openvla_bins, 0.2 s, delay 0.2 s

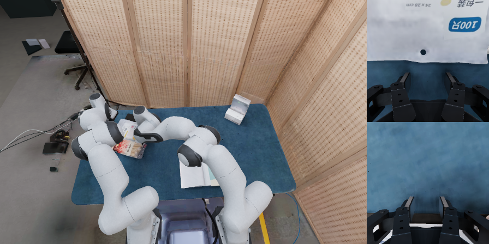R -245 102 1389, 3 52 85, -29 82 -49, 36. L -541 30 1452, 0 57 82, -30 78 -55, 50. Camera 1227, 0 -57 -82

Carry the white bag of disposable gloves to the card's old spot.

119 125 129 128 128 128 108 137 130 126 128 128 128 150
